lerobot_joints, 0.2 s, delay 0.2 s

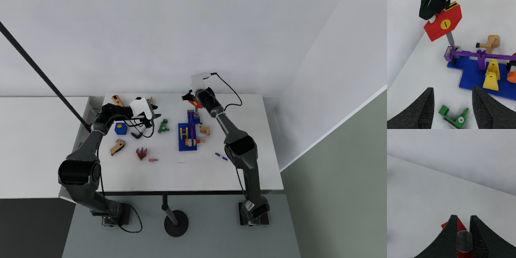R joints 27 126 -115 -10 41 12, 542 -45 188, 67 24 -70, 33 -94 0, 17. L joints -3 94 -70 -64 52 104, 401 125 228, 46 -68 -57, -89 -40 -23, 40. Camera -120 -36 980, 50 -1 -87, 0 -100 1
{"right_j1.pos": 27.0, "right_j2.pos": 126.3, "right_j3.pos": -115.4, "right_j4.pos": -9.6, "right_j5.pos": 40.9, "right_j6.pos": 11.6, "right_grip.pos": 18, "left_j1.pos": -2.8, "left_j2.pos": 93.7, "left_j3.pos": -70.0, "left_j4.pos": -63.6, "left_j5.pos": 52.4, "left_j6.pos": 104.4, "left_grip.pos": 43}

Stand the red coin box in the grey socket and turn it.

{"right_j1.pos": 26.9, "right_j2.pos": 126.4, "right_j3.pos": -115.3, "right_j4.pos": -9.8, "right_j5.pos": 40.8, "right_j6.pos": 11.8, "right_grip.pos": 0, "left_j1.pos": -2.8, "left_j2.pos": 93.7, "left_j3.pos": -70.0, "left_j4.pos": -63.6, "left_j5.pos": 52.4, "left_j6.pos": 104.4, "left_grip.pos": 43}
